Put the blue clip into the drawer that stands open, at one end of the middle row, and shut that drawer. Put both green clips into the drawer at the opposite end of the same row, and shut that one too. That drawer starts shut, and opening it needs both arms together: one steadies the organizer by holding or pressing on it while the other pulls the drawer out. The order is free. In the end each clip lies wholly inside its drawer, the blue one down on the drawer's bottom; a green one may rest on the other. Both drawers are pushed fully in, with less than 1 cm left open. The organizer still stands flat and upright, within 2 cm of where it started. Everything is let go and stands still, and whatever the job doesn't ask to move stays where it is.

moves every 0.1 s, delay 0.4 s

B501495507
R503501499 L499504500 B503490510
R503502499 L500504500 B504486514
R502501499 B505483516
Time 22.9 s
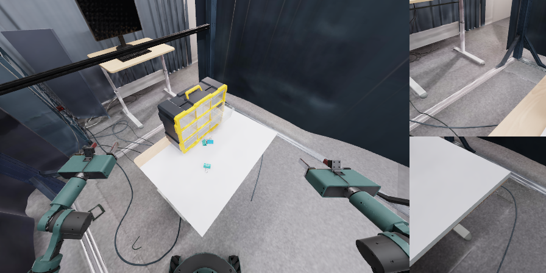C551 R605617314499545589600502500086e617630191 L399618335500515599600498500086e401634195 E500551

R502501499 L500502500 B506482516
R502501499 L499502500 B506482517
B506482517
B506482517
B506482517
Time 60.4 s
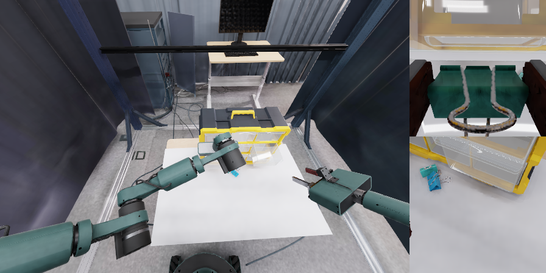C551 R587623302464564567588500547062e645618201 L510645338500591541600499504040e451597269 E500551

L500502499500500500510
hold
hold
hold
hold
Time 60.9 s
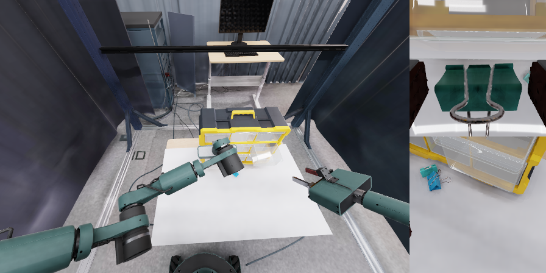C551 R587623302464564567588500547062e645618201 L510650338499591541600499504049e452599267 E500551

hold
L500479500
L500458500
L501452499501500500500
L501455495502500500500
L501462480507500500512
L502471466511500501512
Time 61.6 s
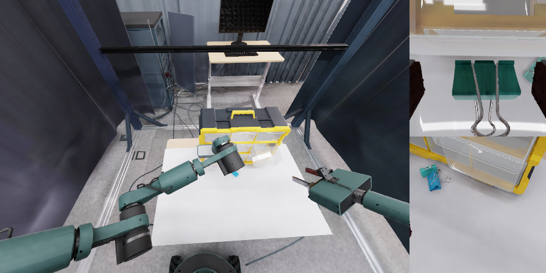C551 R587623302464564567588500547062e645618201 L510645338499591541600499504050e452599267 E500551

L502487478506500500505
L500499494
hold
hold
hold
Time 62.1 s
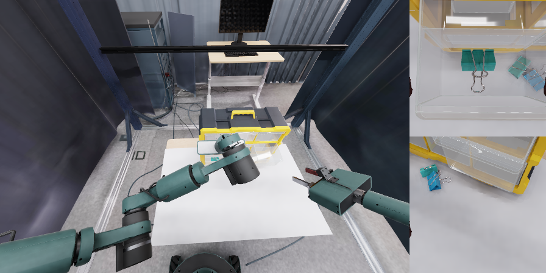C551 R587623302464564567588500547062e645618201 L511624329499587550600499504062e455598265 E500551

R501503504501502501500e496502496
R502512513502506503500e490505491
R502522520504509504500e484508487
R501532523505511504500e477510482
R498537520505510504500e474510481
R492540512505508503500e472508479
R486538505505505501500e474506479
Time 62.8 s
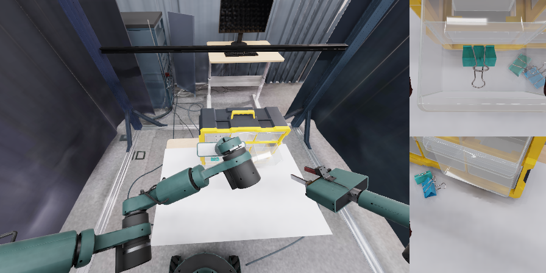C551 R587626306466561571590501543062e642619198 L511624328499586550600500504062e455599264 E500551

R485530499504502500500e479504484
R488519497e486502489
R495507498e495501497
hold
hold
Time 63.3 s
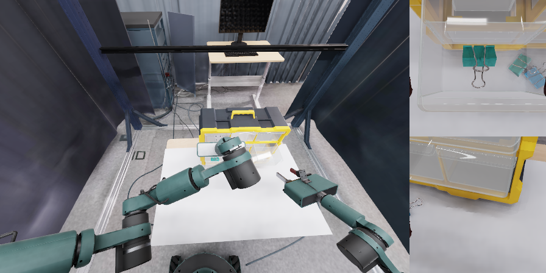C551 R584644313474552581596503529062e630623188 L511624328499586550600500504062e455599264 E500551

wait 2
R497504503e499501502
R488514508502499501500e492506505
R475527513504497500500e482510507
R461535514505495500500e475514511
R449539512505493501500e472514514
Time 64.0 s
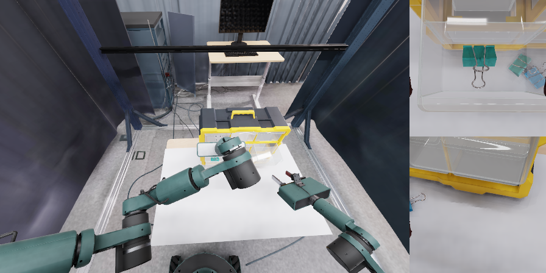C551 R581648313474552582596503529062e626624186 L511624328499586550600500504062e455599264 E500551

R439538507504490501500e470514516
R437533502504489500500e472511515
R446525498503490501500e478508512
R467514497502493500500e487504507
R487505499e495502503
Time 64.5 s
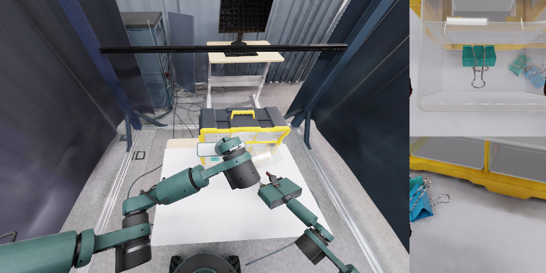C551 R566663318468546583594501535062e618628190 L511624328499586550600500504062e455599264 E500551

R497501500
hold
hold
hold
hold
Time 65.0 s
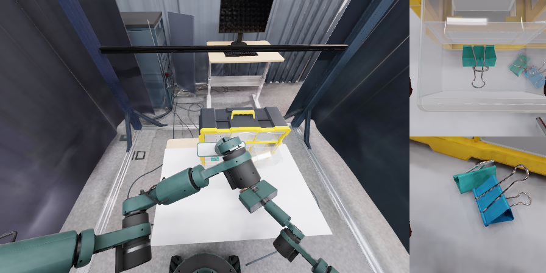C551 R544674318456542579588500548062e608632195 L511624328499586550600500504062e455599264 E500551

R501499502501501501500e495500498
R501498504504503502500e482500492
R500500503505504502500e468500486
R497506497505503502500e462498483
R494509492503502503500e464496484
R493509491e477496490
R496503496e490498496
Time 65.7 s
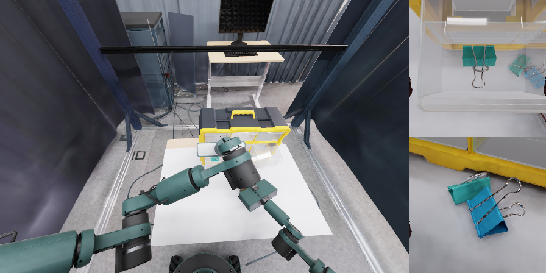C551 R544673320458538583589499546062e604632194 L511624328499586550600500504062e455599264 E500551

hold
hold
hold
hold
R498502505500500500510
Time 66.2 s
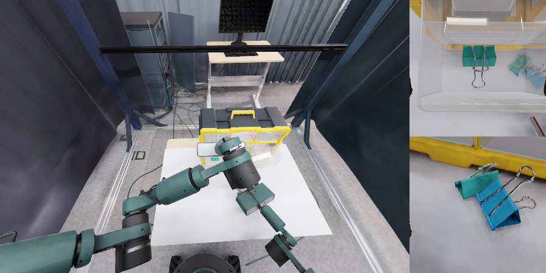C551 R542675317459533585590499544062e591631188 L511624328499586550600500504062e455599264 E500551

R496505510500500500510
R494505513
R494504512
R494504512
R495505512
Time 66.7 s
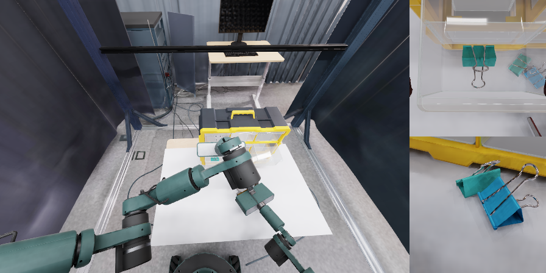C551 R542676317459534585590499544069e591631188 L511624328499586550600500504062e455599264 E500551

R494505513
R495504510
R495503510500499500500
R495504512
R494505512500498500500
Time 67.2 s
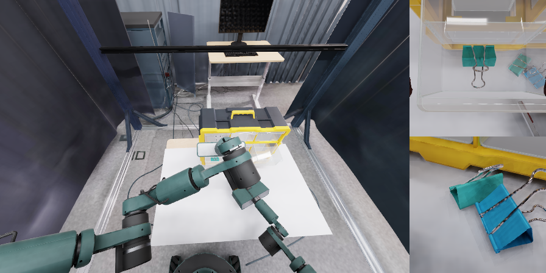C551 R539679325459534585590499544072e587633195 L511624328499586550600500504062e455599264 E500551

R494505512
R495505512
R495505512500499500500
R494504512
R495503511
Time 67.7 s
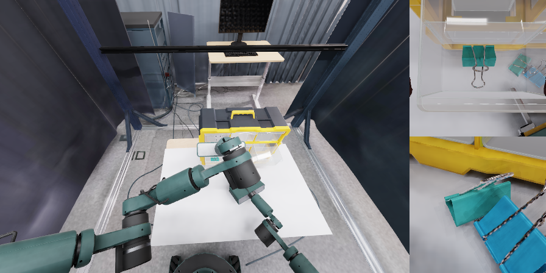C551 R536682330457534584589499546072e586634202 L511624328499586550600500504062e455599264 E500551

R495504510
R495505511
R497503507
R498500503501499500468
R499500501500499500468
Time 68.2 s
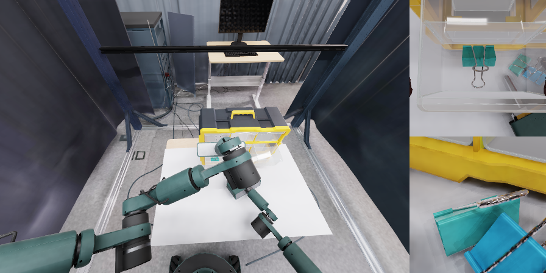C551 R534684336456534583588499547072e584635209 L511624328499586550600500504062e455599264 E500551

R500499500500500500482
R501499500500500500495e495500499
R500500500500500500495
hold
R498500494500500501506
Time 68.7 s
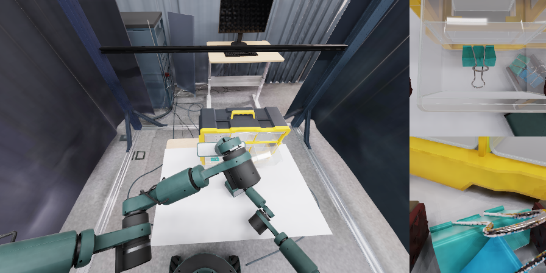C551 R531685338455533583588499548046e582635212 L511624328499586550600500504062e455599264 E500551

R497500488
R496501487
R496501486
R496501486
R496501487
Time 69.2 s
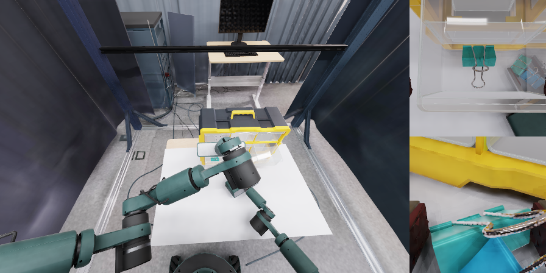C551 R532685337455533583588499548045e581635211 L511624328499586550600500504062e455599264 E500551

R496501487
R496501486
R496501487
R496501486
R496501486
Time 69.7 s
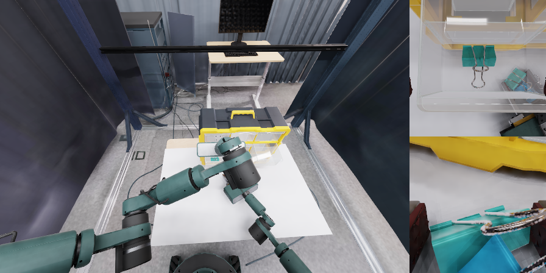C551 R529685330455533583588499548045e578634204 L511624328499586550600500504062e455599264 E500551

R497501487
R499501493499500500530
R500501498499500500530e493498498
R500501500500500500517e492498499
R500502499
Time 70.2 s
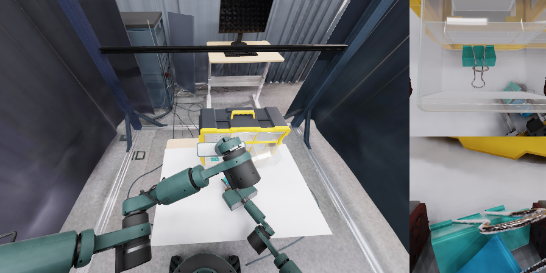C551 R527685323455533583588500548045e575632198 L511624328499586550600500504062e455599264 E500551

hold
hold
R499499499495495497500
R499496499491490493500
R501495498492488489500
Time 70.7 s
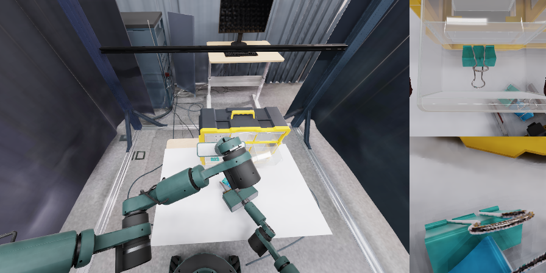C551 R527685322456533583588498547075e574631197 L511624328499586550600500504062e455599264 E500551

R504498496491487489500
R505490501491488491500
R506489500491488491500
R508486499491488492495
R509483499491489492495
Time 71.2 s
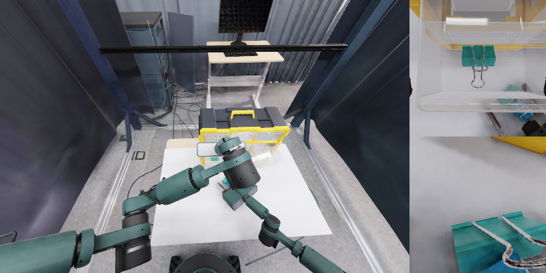C551 R525684321449548571580498559075e609633216 L511624328499586550600500504062e455599264 E500551

R509480499491489492494
R508480499491489492500
R505487502496494495500
R501493504
R499497503
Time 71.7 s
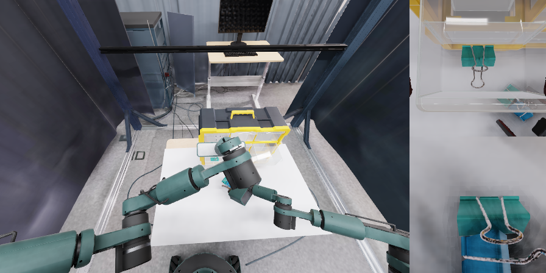C551 R528679318445569547564499577070e633618249 L511624328498586550600500504062e455599264 E500551

R499497504
R499497503e499503496
R499498502e499503496
hold
hold
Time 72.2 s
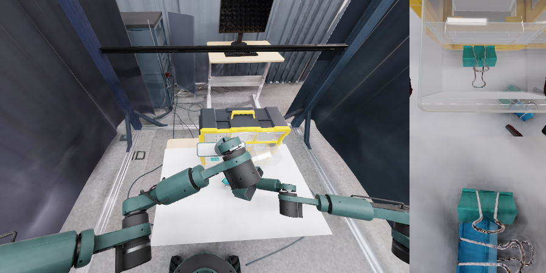C551 R530675317446575538558500582068e636609260 L511624328499586550600500504062e455599264 E500551

hold
hold
L500501499e499502499
L501502498500504499500e498507496
L501502497501508497500e495514492
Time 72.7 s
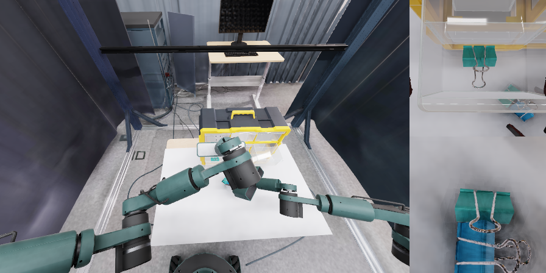C551 R531675318446575539558500581068e636609260 L511624328499586550600500504062e455600264 E500551

L500503496501510496500e492519488
L498504495502512495500e491523483
L495504493504513495500e489527478
L489504492505513495500e487528475
L483502492506513495500e486529470
L477500492507512496500e486527467
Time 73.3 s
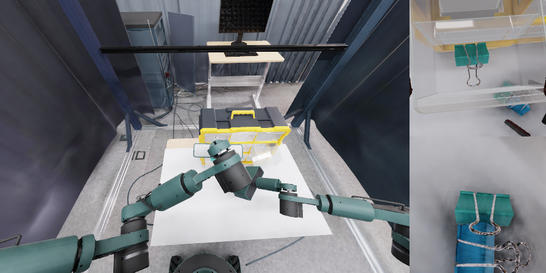C551 R531674318446574539558500581068e636609260 L511625327509585552599495491062e452606260 E500551

L471500491508510496500e485526464
L465500490508508497500e484524462
L459501490509507499500e484521461
L458501491509505500500e485517462
L456502490508503501500e486514464
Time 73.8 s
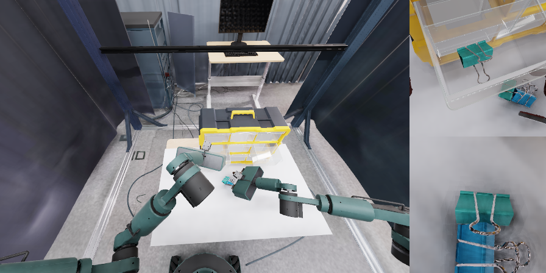C551 R530674318446574539558500581068e636609260 L502624323529577557593489466062e445620245 E500551

L459501490507502502500e488510468
L465502491505501502500e491507473
L473502493503500501500e493504480
L484501496502500501500e495503488
L494501498e498501495
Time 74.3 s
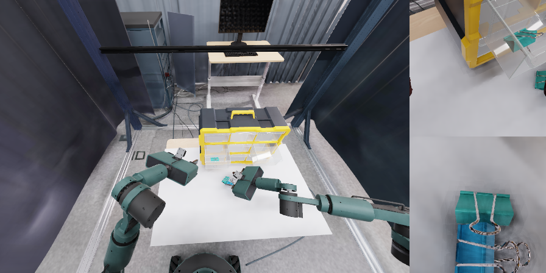C551 R530674318446574539558500581068e636609260 L480624319536566565589496455062e438630226 E500551

hold
hold
hold
hold
R499500502500502500500e496505497
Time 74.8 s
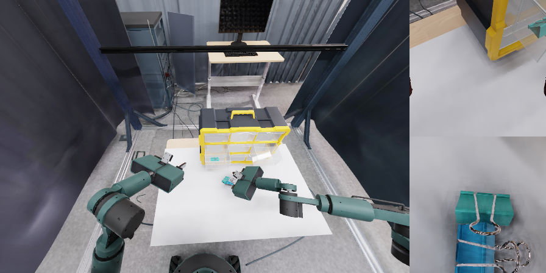C551 R530674318446574539558500581068e636610259 L471624317535564568589500454062e435632219 E500551

R498500504498506498500e487514492
R497500503497506497500e485516492
R497500500498503499500e492508496
hold
hold
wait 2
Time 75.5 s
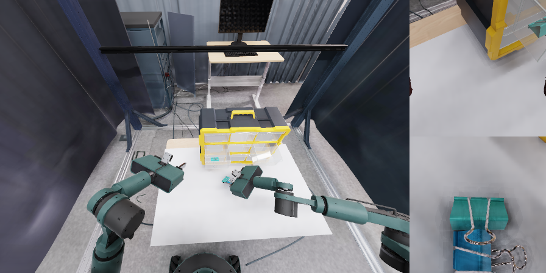C551 R530674319450576541563499578068e632614257 L471624317535564568589500454062e435632218 E500551

R502506499498500497495
R505512499495500494495
R503508500497500496500
R498507502499499498500
R496511504
R496512504499500499500
R495512504
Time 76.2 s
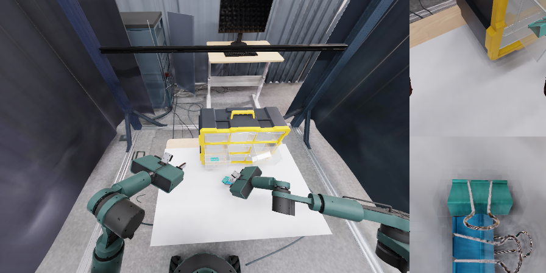C551 R531677318454581537563500577064e630614259 L471624317535564568589500454062e435632218 E500551

R495510503499500499500
R495510503
R494511505
R497507503
R499501500500500500469
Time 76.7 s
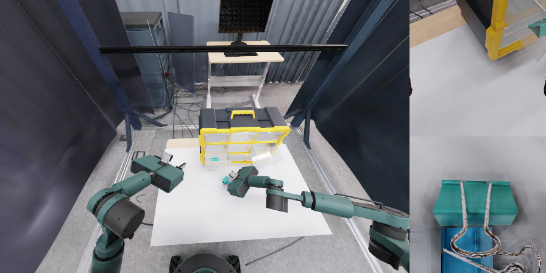C551 R529683320456582536563500577064e626614261 L471624317535564568589500454062e435632218 E500551

R500500500500500500469
R500500500500500500483
R500500500500500500492
R500500500500500500493
R500500500500500500493
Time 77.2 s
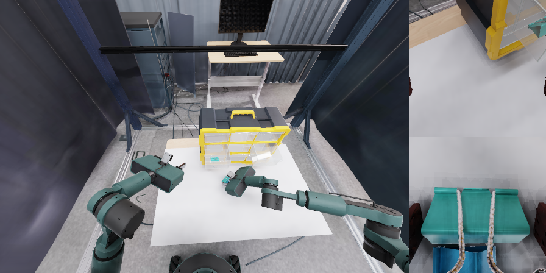C551 R528686322456583536563500577045e624615262 L471624317535564568589500454062e435632218 E500551

R499498501504500504490
R499496501508500509490
R500497499509500511490
R501496500509500510490e513508475
R500496500508500510490e509509475
R500496500509500510490
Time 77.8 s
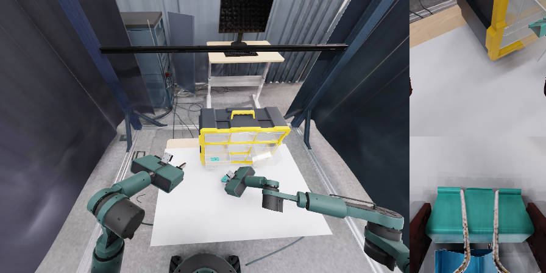C551 R526685322454580537563500578041e624616261 L471624317535564568589500454062e435632218 E500551

R495498498505500506490
R489500498
R485500499
R486500499
R486499499
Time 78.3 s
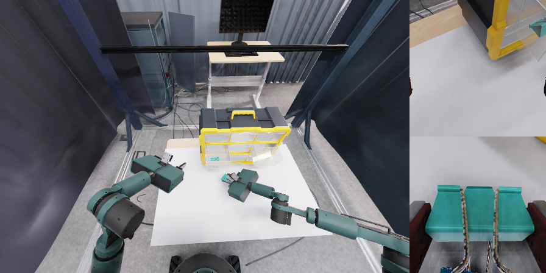C551 R526682323439562550563499578041e629622246 L471624317535564568589500454062e435632218 E500551

R486499499
R486499499
R486499499
R493489487
R499479474
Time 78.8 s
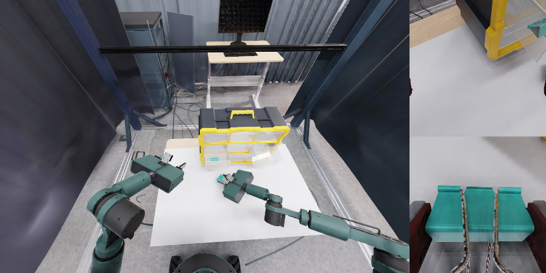C551 R519682322438561550563500578041e624624245 L471624317535564568589500454062e435632218 E500551

R501473475498502499490
R502470481497505498490
R500462490495509497490
R500459496492512495490
R499454501492514494490
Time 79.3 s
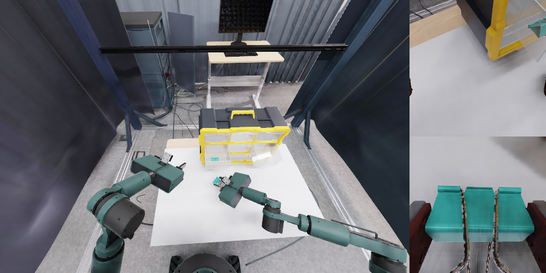C551 R515677315439562550563500577040e622626244 L471624317535564568589500454062e435632218 E500551

R499453502492514494490
R497451503492514494490
R497451503492514494490
R497451503492514495490
R498451503491514494490
